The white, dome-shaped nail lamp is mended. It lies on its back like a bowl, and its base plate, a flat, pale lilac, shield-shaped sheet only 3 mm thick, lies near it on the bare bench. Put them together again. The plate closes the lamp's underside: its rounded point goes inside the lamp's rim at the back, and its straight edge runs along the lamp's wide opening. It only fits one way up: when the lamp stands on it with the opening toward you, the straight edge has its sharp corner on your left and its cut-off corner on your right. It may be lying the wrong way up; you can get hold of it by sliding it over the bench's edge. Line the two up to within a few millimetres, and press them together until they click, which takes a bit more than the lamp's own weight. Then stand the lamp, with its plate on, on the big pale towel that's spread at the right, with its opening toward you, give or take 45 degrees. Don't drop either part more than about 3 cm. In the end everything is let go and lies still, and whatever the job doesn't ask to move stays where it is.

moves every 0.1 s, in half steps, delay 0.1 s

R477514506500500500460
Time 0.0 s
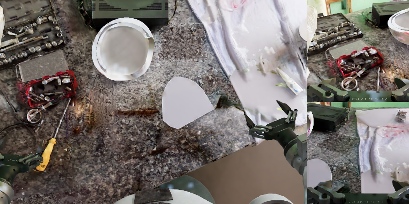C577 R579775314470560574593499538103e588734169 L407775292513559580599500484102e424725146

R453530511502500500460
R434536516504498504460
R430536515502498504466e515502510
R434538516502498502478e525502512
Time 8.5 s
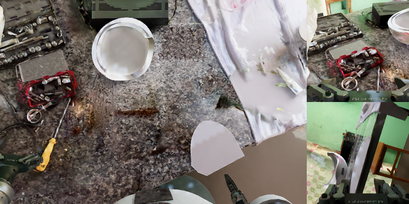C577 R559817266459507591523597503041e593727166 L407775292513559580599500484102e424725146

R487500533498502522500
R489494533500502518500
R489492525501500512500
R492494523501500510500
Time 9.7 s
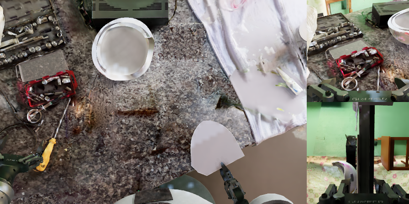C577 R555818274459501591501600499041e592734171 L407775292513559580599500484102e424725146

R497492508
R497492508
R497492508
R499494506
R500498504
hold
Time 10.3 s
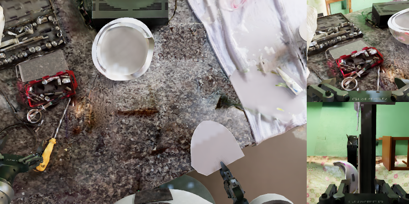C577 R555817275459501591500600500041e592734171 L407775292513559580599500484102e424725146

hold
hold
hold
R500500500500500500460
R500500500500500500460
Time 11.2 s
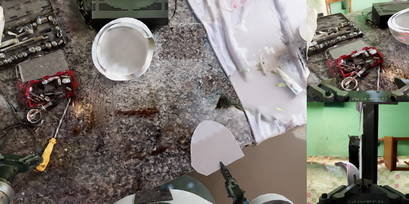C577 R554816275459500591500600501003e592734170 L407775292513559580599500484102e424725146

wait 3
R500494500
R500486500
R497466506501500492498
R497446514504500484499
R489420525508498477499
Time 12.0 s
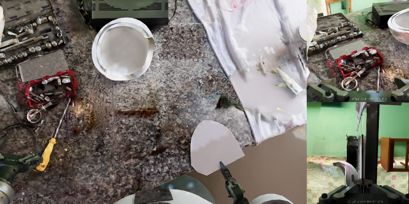C577 R554813276460504591507600499003e593728168 L407775292513559580599500484102e424725146

R487408531509498471499
R485400535509498469498
R483400534509496469499
R485412531509496475498
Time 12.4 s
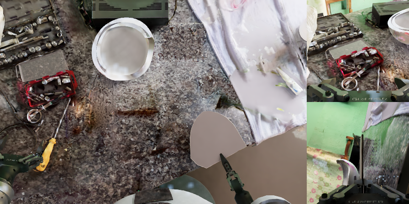C577 R552797282460510591530595503003e596718163 L407775292513559580599500484102e424725146

R487424527508496479499e498456482
R490456515505498488499e491476485
R497476508
R500492502
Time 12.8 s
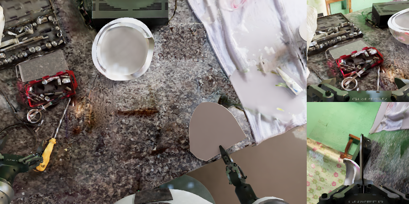C577 R551789285460511591539592506003e596711160 L407775292513559580599500484102e424725146

R500492500
R500494500
R498494500
R498494502
R500496502
hold
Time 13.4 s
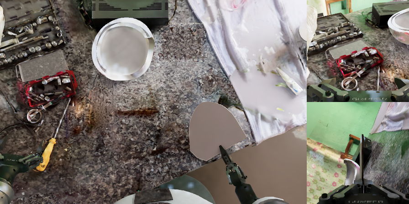C577 R551788286460511591539592506003e596711160 L407775292513559580599500484102e424725146

hold
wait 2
R500500500511496473499
R500500500523494446499
R502498500534494425499
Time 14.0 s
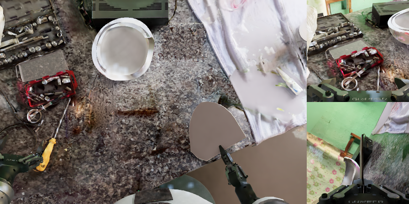C577 R551788286459511591556582515003e595711160 L407775292513559580599500484102e424725146

R502500500539492413499
R504498502539492411499
R506496505539492411499e424512472
R506494505541492412499e410518473
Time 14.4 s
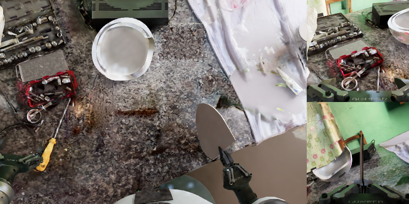C577 R550787285459512590589524538003e586713157 L407775292513559580599500484102e424725146

R509494507543494412499
R507496507543494412499
R511496507541496412499e468506495
R508494505543494408499
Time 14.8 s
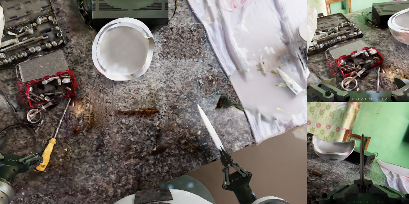C577 R551786286461512591583463541003e570716153 L407775292513559580599500484102e424725146

R500492502546488404499
R498492502543490408499
R502492504541492414499
R506512497530496441499e518506504
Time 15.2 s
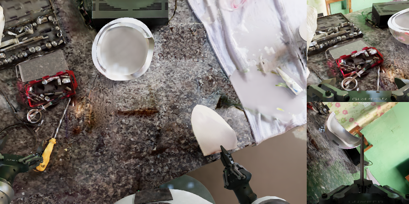C577 R550786285461511592538411527003e566718153 L407775292513559580599500484102e424725146

R509528489521498470499e559508512
R503558474514494479499
R507570471514498479499
R508552481509500487499e552522521
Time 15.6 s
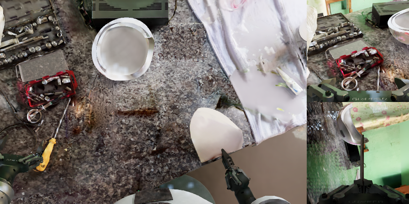C577 R552792282462506592520403515003e570720155 L407775292513559580599500484102e424725146

R506554480509500487499e566522527
R502554476514496481499
R500556476512498485499
R504546484509500489499e536526526
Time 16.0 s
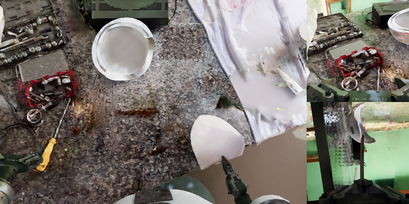C577 R553803277462502592507400505003e579726160 L407775292513559580599500484102e424725146

R503538488507500491499e544520526
R499532488505498492499
R499526490503498494499
R499516494e523508514
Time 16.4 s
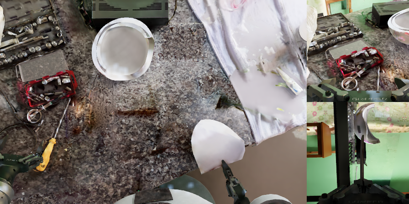C577 R554809275462500593501400501003e583730164 L407775292513559580599500484102e424725146

R498512498e527506515
R496512498502498498499
R498512498
R498512498
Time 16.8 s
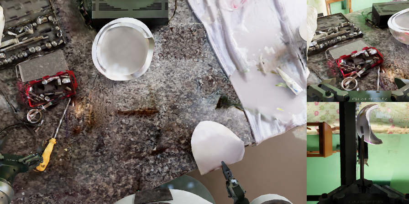C577 R555812275462500592500400500003e586731166 L407775292513559580599500484102e424725146

R496512500e517510514
R496512500e521510516
R496508500
R496504500
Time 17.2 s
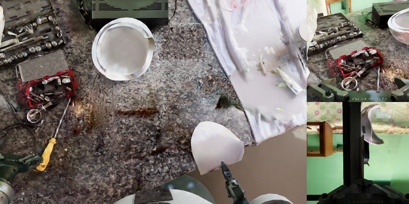C577 R555813275462499592500400499003e588733168 L407775292513559580599500484102e424725146

R498504498
R498504498
R498504498
R498504498
R498504498
R498504498
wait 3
R498502498500500500540
R498502498500500500540
R500498500500500500540
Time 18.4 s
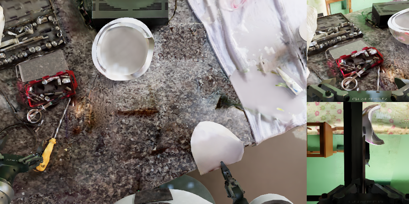C577 R554815274462500592500400500029e588733168 L407775292513559580599500484102e424725146

R502494504502500500527
R502494504502500500515
R500496502502500500507
hold
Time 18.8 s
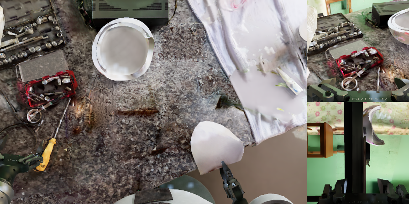C577 R554814275462500592500400500055e588733168 L407775292513559580599500484102e424725146

hold
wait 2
R508500485
R513500471
R520494462499500494500
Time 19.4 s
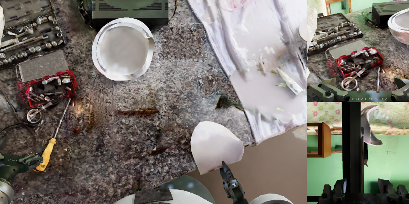C577 R554813274462498592501400498055e588732168 L407775292513559580599500484102e424725146

R522486458497500490500
R523462470498500482500
R522444482496500476500e535416471
R509430507499498470500e537412475
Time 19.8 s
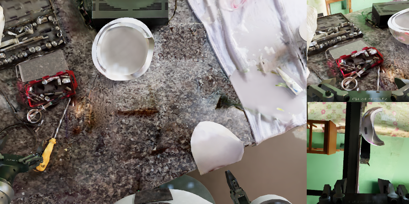C577 R559808267462506593488401501055e591722163 L407775292513559580599500484102e424725146

R496426522501496466500
R480436544507496469500
R470454555509496473500
R473470550508498481500
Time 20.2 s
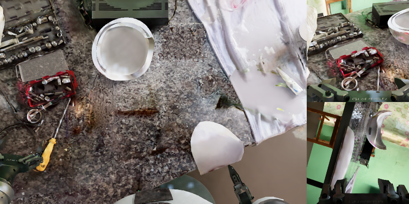C577 R556798273462513592465406498055e595712160 L407775292513559580599500484102e424725146

R471478549510498485500
R464486557510498483500
R457484566512496481500
R472486541507498489500
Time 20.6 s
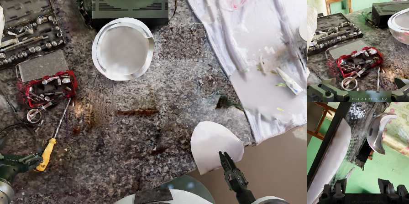C577 R551796283462513591454412493055e594715161 L407775292513559580599500484102e424725146

R474488542507500489500
R465492551508498485500
R455482566512496483500e502546524
R472486543509498489500e504530519
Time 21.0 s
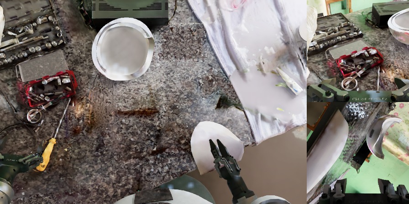C577 R544795292462512592444418488055e593721163 L407775292513559580599500484102e424725146

R470488541509498489500
R463494549508498483500
R458484564512498483500
R472486541507498491500
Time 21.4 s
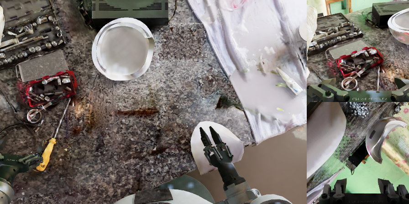C577 R537793303461511591434427481055e592729167 L407775292513559580599500484102e424725146

R472488541507498491500
R463492551508498483500
R458486564512498481500
R472488541507498491500e505532531
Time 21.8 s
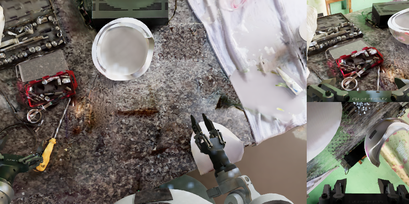C577 R530791313461510592427437476055e590737172 L407775292513559580599500484102e424725146

R472492541507498491500e509532535
R463494549510498483500
R456486562512498481500
R470492539505498490500
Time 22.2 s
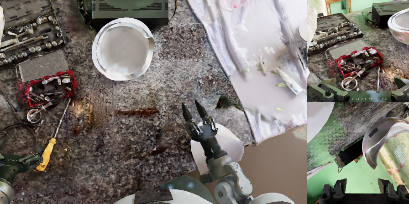C577 R525790321461509592421445472055e589744179 L407775292513559580599500484102e424725146

R472492539505498490500e504530539
R465496551508498483500e505538553
R454490562512496481500
R470494539507498489500
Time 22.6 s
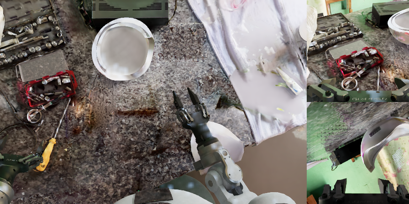C577 R517788332460507592416457467055e588752188 L407775292513559580599500484102e424725146

R472496539505498488500e509526549
R465498549506498482500e514530566
R456488562510496479500
R468494537507498489500
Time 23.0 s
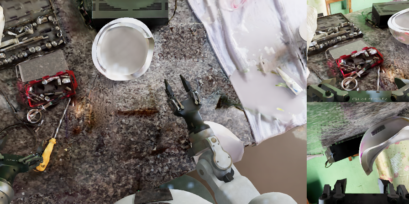C577 R512788340461508592412467465055e589757198 L407775292513559580599500484102e424725146

R472498539507498489500e512520561
R465504549508498483500e520520582
R462496557510496481500
R467504547508496483500
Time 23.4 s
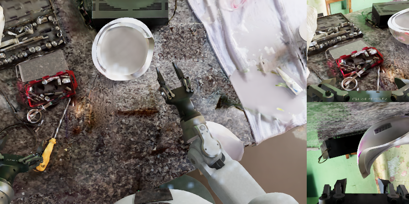C577 R505786351460506591410481462055e590762212 L407775292513559580599500484102e424725146

R478512538505498486500e513508568
R483510530503500490500e525502569
R484508523505498490500
R484506517503498492500
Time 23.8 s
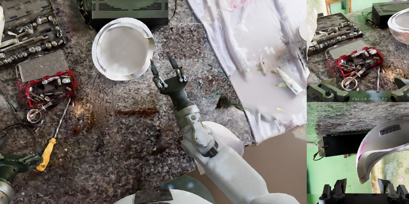C577 R502788358460506591409490461055e592764224 L407775292513559580599500484102e424725146

R491510513501500494500e522494546
R493508511502500496500e529490553
R493506509503498494500
R493510509501498494500
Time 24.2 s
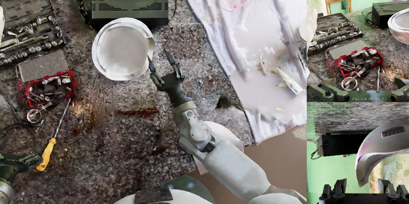C577 R500789360460506592408493461055e595763232 L407775292513559580599500484102e424725146

R493508509501498494500e516492538
R495508512e520488546
R495504506
R498504502
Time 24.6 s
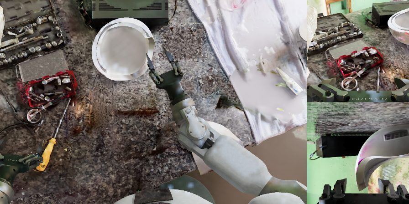C577 R500790362460506591408496460055e597762237 L407775292513559580599500484102e424725146

R498504498e505496511
Re505496511
hold
hold
